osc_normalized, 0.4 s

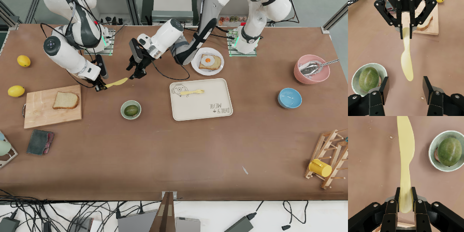R 416 -362 180, -7 16 -98, 93 36 -1, 22. L 362 -216 221, 27 -72 -64, -94 -35 -1, 56. Camera 884 8 1035, -33 1 -95, 0 100 1

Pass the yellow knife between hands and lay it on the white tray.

[-0.022, 0.072, 0.011, 0.000, 0.000, 0.000, 1.00, 0.014, -0.035, -0.029, 0.000, 0.000, 0.000, -0.28]
